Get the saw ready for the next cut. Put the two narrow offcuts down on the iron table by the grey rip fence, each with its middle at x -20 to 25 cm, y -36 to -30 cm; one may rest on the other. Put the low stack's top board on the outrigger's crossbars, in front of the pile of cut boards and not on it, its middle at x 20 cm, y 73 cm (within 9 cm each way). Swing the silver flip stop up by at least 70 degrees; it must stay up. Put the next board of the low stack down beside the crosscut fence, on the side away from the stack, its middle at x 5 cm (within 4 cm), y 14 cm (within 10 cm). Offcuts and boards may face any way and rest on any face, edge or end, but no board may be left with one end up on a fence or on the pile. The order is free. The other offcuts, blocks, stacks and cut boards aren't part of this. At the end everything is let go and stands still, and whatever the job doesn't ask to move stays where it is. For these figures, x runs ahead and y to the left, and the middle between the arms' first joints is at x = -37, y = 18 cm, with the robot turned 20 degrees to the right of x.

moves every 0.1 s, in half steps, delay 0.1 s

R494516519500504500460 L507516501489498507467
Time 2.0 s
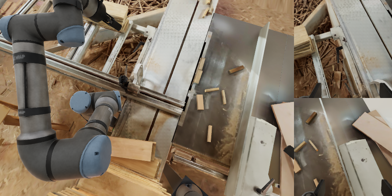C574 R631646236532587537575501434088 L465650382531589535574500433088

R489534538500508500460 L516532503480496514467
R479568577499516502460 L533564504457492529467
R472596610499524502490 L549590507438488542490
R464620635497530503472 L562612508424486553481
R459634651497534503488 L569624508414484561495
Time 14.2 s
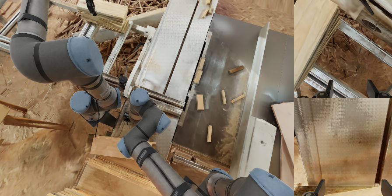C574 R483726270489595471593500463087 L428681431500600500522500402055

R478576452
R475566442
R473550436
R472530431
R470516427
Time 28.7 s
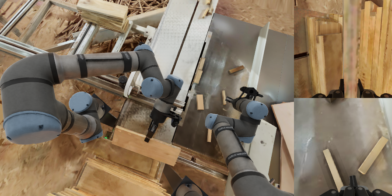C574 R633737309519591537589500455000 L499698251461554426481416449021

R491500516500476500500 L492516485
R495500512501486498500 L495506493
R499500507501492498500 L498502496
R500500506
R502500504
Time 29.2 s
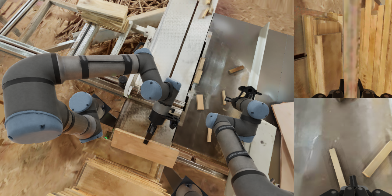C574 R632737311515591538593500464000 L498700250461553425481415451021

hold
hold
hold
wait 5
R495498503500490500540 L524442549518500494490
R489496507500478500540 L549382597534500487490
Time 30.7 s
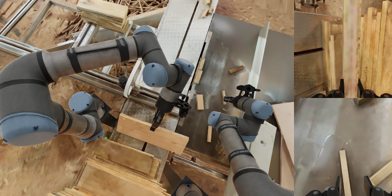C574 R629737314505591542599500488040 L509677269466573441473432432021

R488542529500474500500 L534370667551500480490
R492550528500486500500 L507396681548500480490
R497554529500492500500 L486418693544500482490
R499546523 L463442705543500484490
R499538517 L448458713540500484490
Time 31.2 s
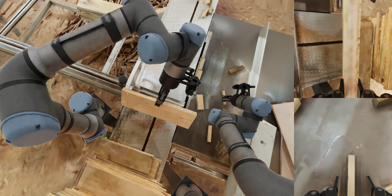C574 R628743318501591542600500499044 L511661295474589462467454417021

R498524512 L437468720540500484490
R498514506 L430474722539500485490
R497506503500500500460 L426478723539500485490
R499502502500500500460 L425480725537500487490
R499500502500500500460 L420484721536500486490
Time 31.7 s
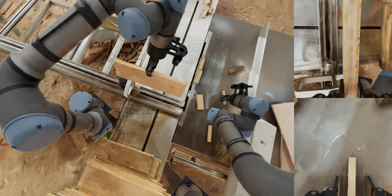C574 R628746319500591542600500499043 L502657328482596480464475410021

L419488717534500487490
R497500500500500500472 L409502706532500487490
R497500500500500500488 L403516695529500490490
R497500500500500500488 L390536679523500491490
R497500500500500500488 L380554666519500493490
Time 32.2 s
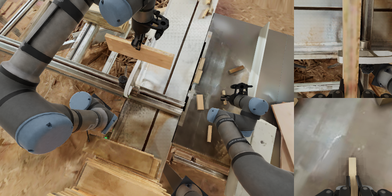C574 R628746320500591542600500499012 L489657360488599496462492408021

R501474496 L368576647514500496490
R504448493 L356594633510500498490
R514438478500522500490 L347608622506500500490
R524436465500542500490 L342618613
R537452447500570500490 L340624608
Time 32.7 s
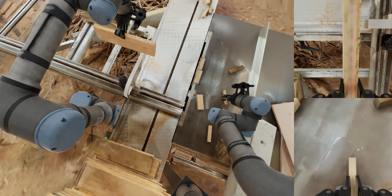C574 R629740318502591542600500495012 L469670381490600502462498407021

R544472432500592500490 L337628606
R549486424500608500490 L336630605
R551494418503616500490 L336630605
R551498418503620500490 L336632605
R553502416503618500490 L337632603
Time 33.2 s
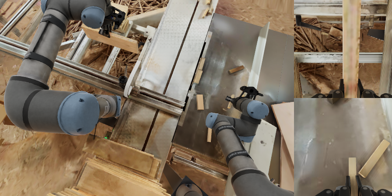C574 R635737308523591535584500446012 L445690397490600502462499407021

R545512428501602498490 L338632601
R540522440500586500490 L339632600
R529536456500558500490 L355630587
R522546471500536500490 L370628576
R513546482500520500490 L397622557
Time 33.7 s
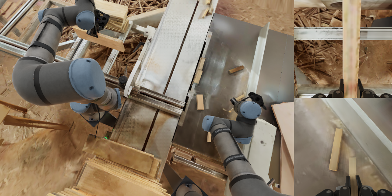C574 R641740299536591522551500414012 L422710412490600502462499407021

R509540489500510500490 L418618541
R506528492 L445598524
R504518495 L464582514
R504510495 L479558506
R503506497 L489540504
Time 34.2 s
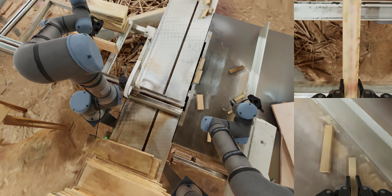C574 R642745298537590521548501412012 L412725417490600502462499407021

R503504497 L493524502
R501502498 L496514502
L497508500
L497506500
L497504497
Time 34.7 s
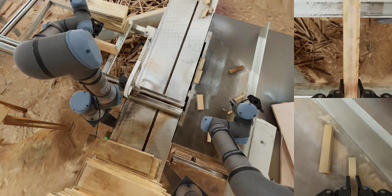C574 R642745298537591521548501412012 L412728418490599503462499407021

L497504497
L500500500
hold
L500498500
L503488497
L503486497
L503486497
L503488500
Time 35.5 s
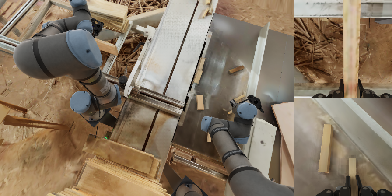C574 R642745298537591521548500412012 L412727417490600502462498407021

L502490501
L502492501
L499494502
L499494502
R499498502500500500524 L499494502502500501527
R499498502500500500524 L499494502502500501527
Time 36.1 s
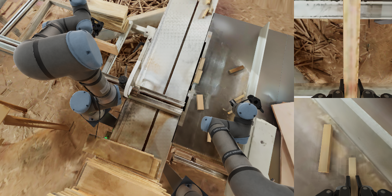C574 R642745298537591521548500412012 L412727417490600502462498407021

R499498502500500500524 L499494502502500501527
R499498502500500500524 L499494502503500500527
R492478501500500500513 L500482500502500501519
R484458500 L500470500500500500505
R464420496500498500540 L489442501
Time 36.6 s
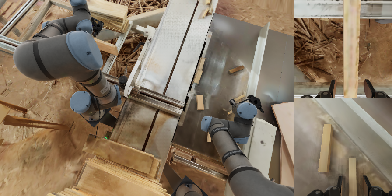C574 R642744298537591520548500412036 L412726417490599503462499407048

R447392492500496500540 L478416505
R405384480496488505540 L441394511
R368386470492480509540 L406380515
R335396457488472514536 L385378518
R311404450486466517520 L374380519
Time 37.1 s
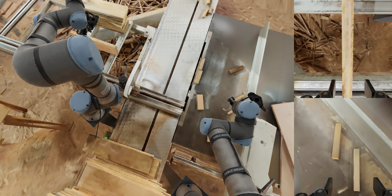C574 R629728296534592520552500415076 L405712419490599503462499407048

R298408447484462518512 L389400516
R291412444484460518512 L410420513
R288416441483460517500 L441448508
R286420440482460519500 L462468505
R286428437480462517500 L480482502
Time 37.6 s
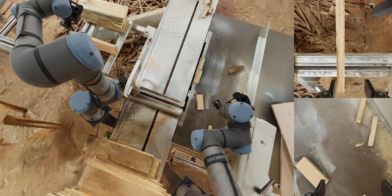C574 R598715288521596518569499427087 L391700421490599503462499407048

R286436434479462516500 L489490501
R287446430477464515500 L494494500
R285456426476464513500 L497496500
R285470420473466511500 L497496500
R284482414469466508500
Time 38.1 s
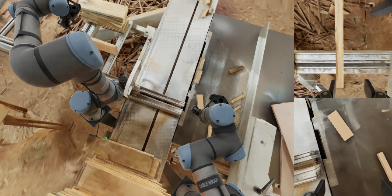C574 R565706278511599510581497442087 L390699421490599503462499407048

R282492410468466507500
R282498407466468506500
R284500406466468506500
R284504406466468503500
R284504406466468503500
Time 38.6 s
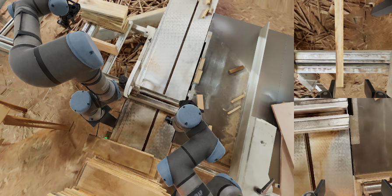C574 R532705265507600494590491458087 L389698421490599503462499407048

R284506406466468503500
R284506406466468503500
R282506407465468504500
R281510415466470503500
R281514422467470501500
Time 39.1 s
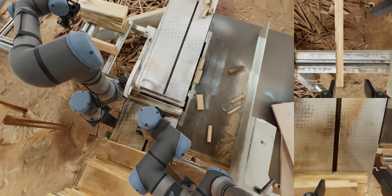C574 R500706251507597478596487476087 L389698421490599503462499407048

R279522436470470498500
R276528449473470495500
R274536466475470492500
R273542481475470489500
R272548491476472488500
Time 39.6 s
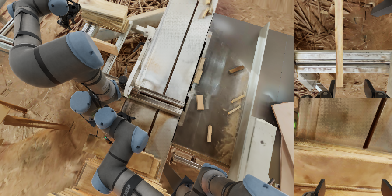C574 R466710244514593465598483493087 L389698421490599503462499407048

R271552498478472486500
R277554500479472488500
R283554502480472486500
R320546502483476489500
R355538501486482491500
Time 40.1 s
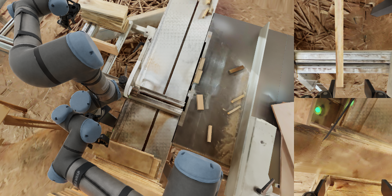C574 R432717244526587458597476510087 L389698421490599503462499407048

R405528501490488494500
R443518499495492496500
R470510498
R486506498
R493504499
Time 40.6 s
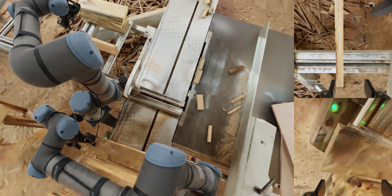C574 R421720244530585456595474516087 L389698421490599503462499407048

R497504500
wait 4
R494524492494500500500
R486546483490502499500
R484564476487502500500
R482576472486502498500
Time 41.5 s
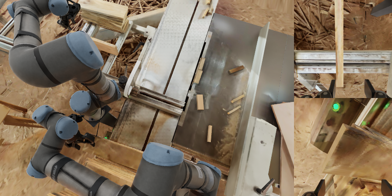C574 R420723243531584455595474516087 L389698421490599503462499407048

R485568474487500500500
R490558478492500501500
R507540485
R522524492
R540514500500502500500
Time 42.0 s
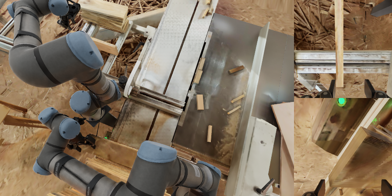C574 R419732240531581450595475518087 L389698421490599503462499407048

R553504508502504501500
R566498509502510501500
R577498508500514500500
R585496501497518500500
R590496492497522500500
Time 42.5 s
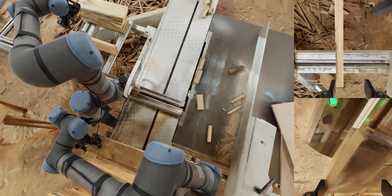C574 R427733240529581449596475514088 L389698421490599503462499407048

R579496491496520502500
R566496490497516500500
R545496493497512500500
R527496496497508500500
R514498499
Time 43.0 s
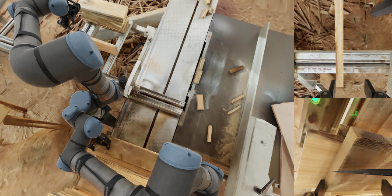C574 R437733239524580446597475506088 L389698421490599503462499407048

R508498499
R504498501
R503498500
hold
hold
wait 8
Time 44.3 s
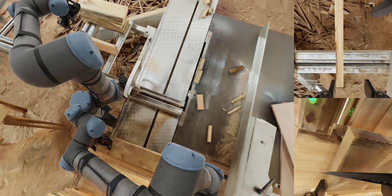C574 R438733239523580445597475505088 L389698421490599503462499407048

R497480503
R496462507
R517438514504490511467
R536420523508482522467
R585426533517466545467
R628438538523452566490
R654454541522440582484
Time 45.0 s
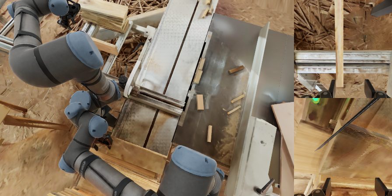C574 R444723242518585450598487513056 L389698421490599503462499407048

R667468541522432592500
R655482537508428596500
R640494532498426598500
R620504525484424596500
R605512521477422596500
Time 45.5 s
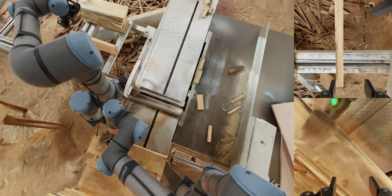C574 R467719248491589455582532547055 L389698421490599503462499407048

R594516519471422593500
R587516518468424591500
R571516515471436575500
R556512514477448562500
R536508510484466541500
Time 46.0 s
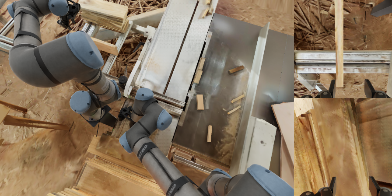C574 R481721251475572436537568563055 L389698421490599503462499407048

R520506507492480525500
R510504503494490513500
R503502503498496506500
R502502501
hold
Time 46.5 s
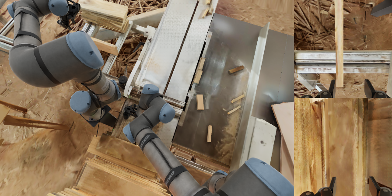C574 R483722251473567431524574562055 L389698421490599503462499407048

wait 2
R496520492492500504500
R493538481482500506500
R489560470470500511500
R486578457461500515500
R484576450461500515500
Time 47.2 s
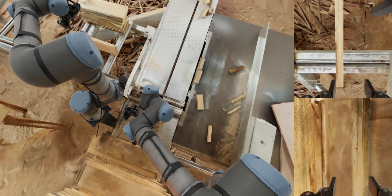C574 R482726249471560425522580556055 L389698421490599503462499407048

R483568446466500513500
R480548444477500509500
R479530441485500506500
R480516449492500504500
R484508457
